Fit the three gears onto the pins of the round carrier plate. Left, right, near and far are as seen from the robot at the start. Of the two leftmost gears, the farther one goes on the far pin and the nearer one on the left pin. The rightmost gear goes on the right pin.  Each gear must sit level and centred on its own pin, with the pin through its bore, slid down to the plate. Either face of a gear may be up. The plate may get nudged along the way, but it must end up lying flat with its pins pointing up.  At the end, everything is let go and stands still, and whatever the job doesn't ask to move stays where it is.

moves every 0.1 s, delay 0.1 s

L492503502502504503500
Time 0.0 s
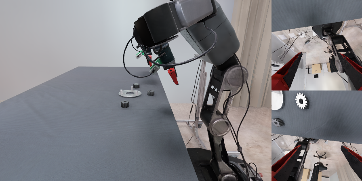C517 R531550555520598494496507600092 L550548437546589503515488598092

L483507503505509507500
L466514508509516514500
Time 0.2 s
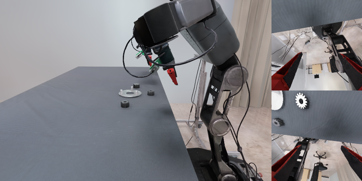C517 R531550555520598494496507600092 L547549438543590504520486597092

L454518510511522519500
L449519512512524521488
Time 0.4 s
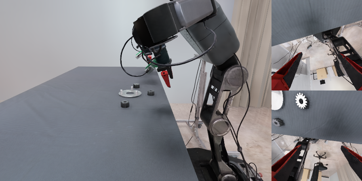C517 R531550555520598494496507600092 L538553439532595506537482591092

L449519513513524521488
L449520513513524520485
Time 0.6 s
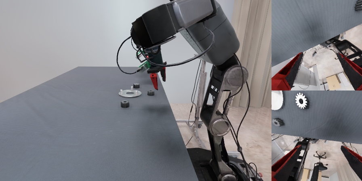C517 R531550555520598494496507600092 L527556442518598511556481581081

L451521511512523520491
L451521510512522520486
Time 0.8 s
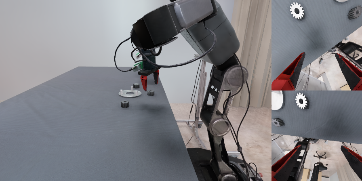C517 R531550555520598494496507600092 L517560445506598518572483567073

L452522509513522519490
L456520507511519517495
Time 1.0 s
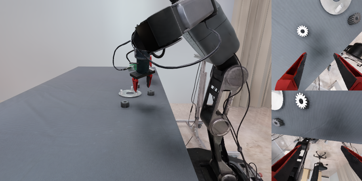C517 R531550555520598494496507600092 L506564448496596528585488552064

L462519504509517515500
L474514504506512511500
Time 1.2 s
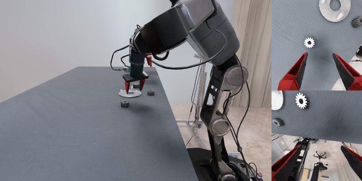C517 R531550555520598494496507600092 L498567450489593536592495540064

L483510501504507507500
L493505501502504503500
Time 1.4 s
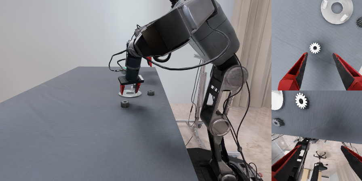C517 R531550555520598494496507600092 L495569450486591540594499535064

L498503500
hold
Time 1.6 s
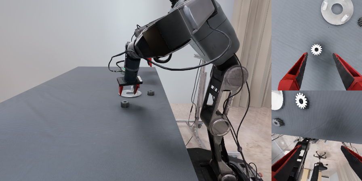C517 R531550555520598494496507600092 L494570450486591540594499535064

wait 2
L497505502
L493510503500500500500
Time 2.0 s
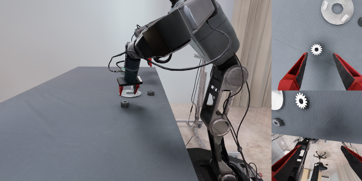C517 R531550555520598494496507600092 L494570450486591540594499535064

L491520505500498500500
L491527508
